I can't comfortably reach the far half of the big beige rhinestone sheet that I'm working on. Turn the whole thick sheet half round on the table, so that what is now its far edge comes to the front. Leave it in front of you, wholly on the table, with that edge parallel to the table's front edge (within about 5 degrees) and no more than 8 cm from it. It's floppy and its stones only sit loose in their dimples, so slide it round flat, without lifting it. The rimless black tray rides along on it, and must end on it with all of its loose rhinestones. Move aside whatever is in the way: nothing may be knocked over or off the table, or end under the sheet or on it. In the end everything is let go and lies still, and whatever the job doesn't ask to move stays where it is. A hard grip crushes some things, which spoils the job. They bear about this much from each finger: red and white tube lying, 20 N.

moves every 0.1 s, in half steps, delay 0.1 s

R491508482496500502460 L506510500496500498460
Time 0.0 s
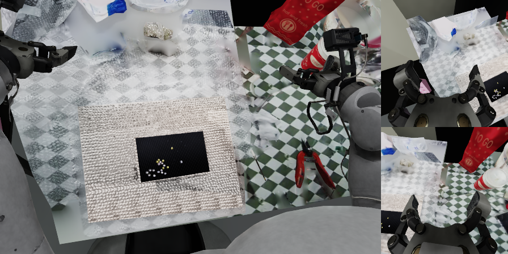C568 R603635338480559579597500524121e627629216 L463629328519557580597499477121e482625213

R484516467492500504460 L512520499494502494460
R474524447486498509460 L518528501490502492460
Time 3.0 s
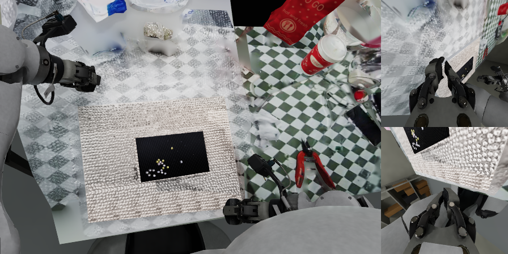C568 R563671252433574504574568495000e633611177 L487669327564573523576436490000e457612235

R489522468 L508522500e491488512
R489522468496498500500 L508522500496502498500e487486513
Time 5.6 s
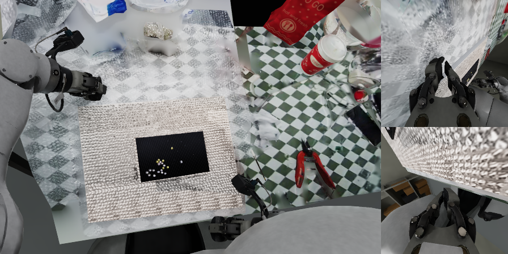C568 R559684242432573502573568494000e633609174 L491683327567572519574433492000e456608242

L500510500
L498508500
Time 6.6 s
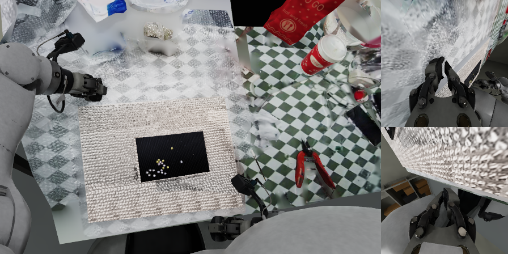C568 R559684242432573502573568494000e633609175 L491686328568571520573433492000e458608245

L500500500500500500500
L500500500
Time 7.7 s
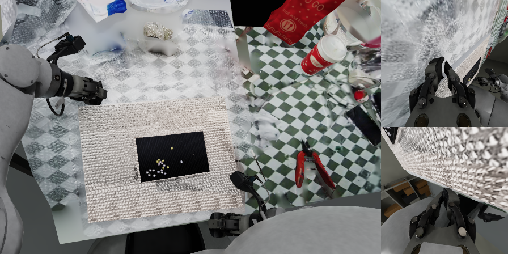C568 R559685245432573502573568494000e632611177 L491684324567572518574433492000e456609240

R505500520 L488500491
R512502538 L477502489
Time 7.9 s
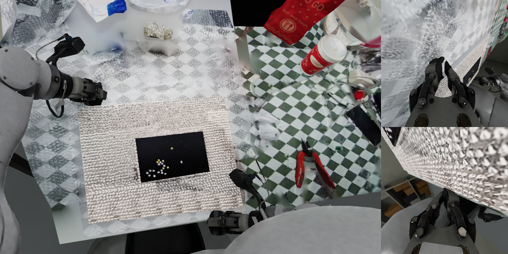C568 R558685246432573501573568493000e632612178 L490684323567572519574433492000e455609239

R518500553 L469502485
R525500569 L461504480496500502500
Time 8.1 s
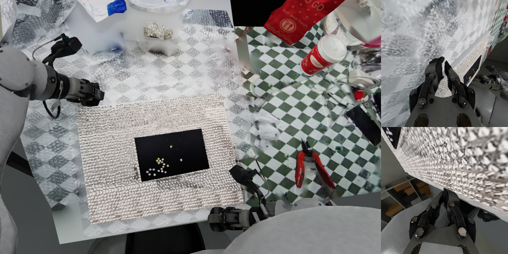C568 R560685251432573501573568493000e632614181 L488684322567572519574433491000e454609239

R527500575500500498500 L457504476494500502500
R523500563 L467504479
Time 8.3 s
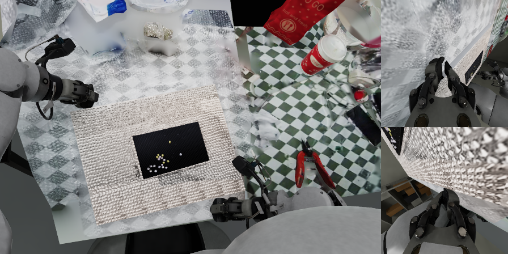C568 R561685255432573501573568493000e632617184 L485684321567572518574433492000e453608238

R519500565502502496500 L471504477496500502500
R519500569 L471504471494502502500
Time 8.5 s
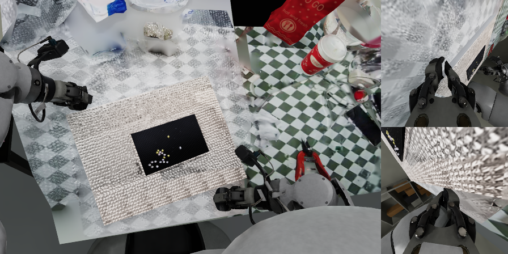C568 R564685262432574500573567492000e632620190 L481684319566573517575434493000e452607237

R519498573504502496500 L471504469494502502500
R519498575504502494500e521520565 L476504467494500502500e473486481
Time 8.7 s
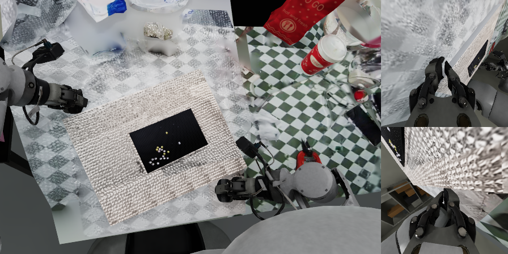C568 R565685269433574501574567492000e632623195 L478685316566574515575434494000e450606236

R517500575e525518571 L480504461494502502500e471484475
R517500571502500496500 L480506459494504504500
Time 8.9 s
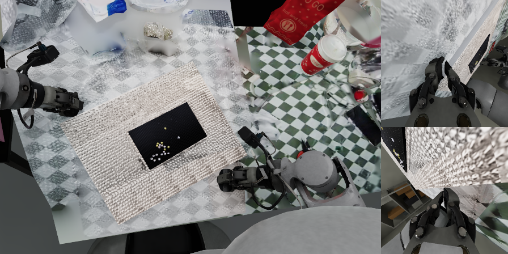C568 R567685276434575502575566492000e634624202 L476684313566574514575434495000e448605234

R513500569502502494500 L488504455492502502500
R507500574502502494500 L492504450492502502500
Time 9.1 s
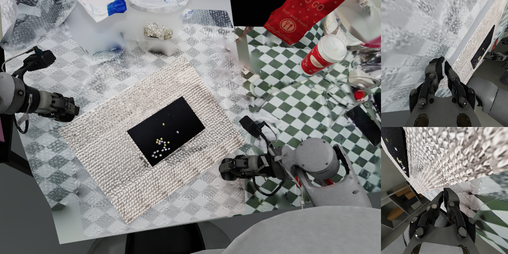C568 R568685282435576502576565491000e634626208 L475684310565575512576435496000e446604232

R505498572502502496500e513508567 L494504452492502502500
R503496572502504496500e515504569 L500502448492502502500
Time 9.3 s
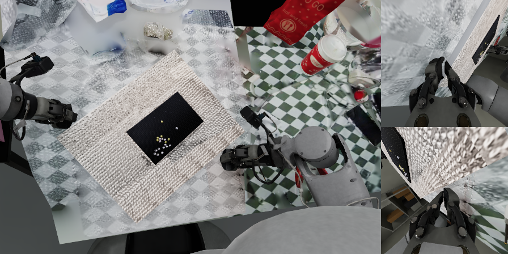C568 R568685290436577503576564490000e635627214 L474685305564576510577436497000e444604228

R505500572502504492500 L505502442492502502500
R503498570502504494500 L507502444492502502500
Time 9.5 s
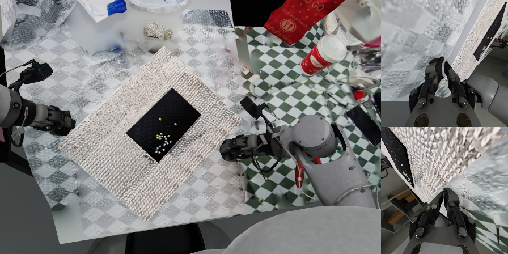C568 R569686297438579504578562489000e635627220 L474685300563577507577436498000e442603225

R497498570502504496500 L513502439492502504500e472478459
R493498574502506496500 L517500431492502504500e470472455
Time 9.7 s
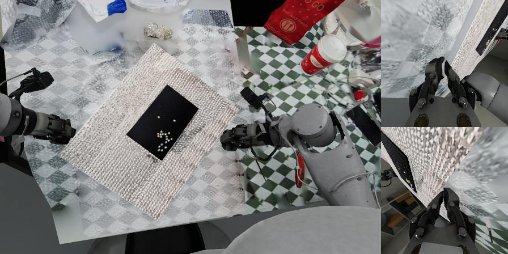C568 R569685302439579505579561489000e634628225 L475685296563578506578437500000e440602222

R491498568502506496500e497494560 L519502431492504504500
R485496565504506498500e497492558 L525504431494504502500
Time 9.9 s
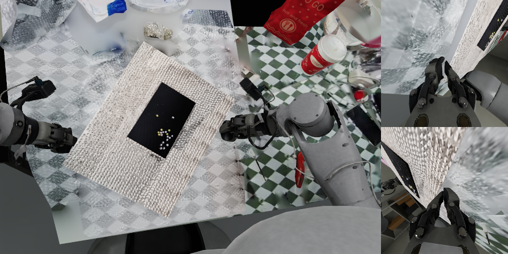C568 R569686309440580507579560487000e632628230 L476685290561579504579439501000e438599218

R485498563504504498500 L533502430496504502500
R483498559502504498500 L533502432496504502500
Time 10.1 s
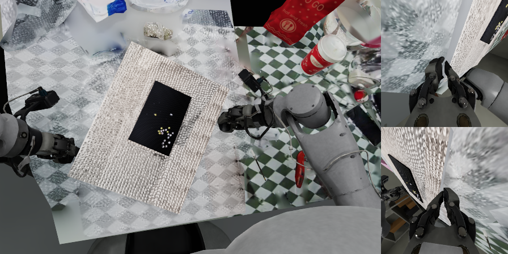C568 R568686316442581509579559486000e631627237 L479685282560580502580440501000e436597213

R475496559504506500500 L537500436496504502500
R469498559506508502500 L543500438
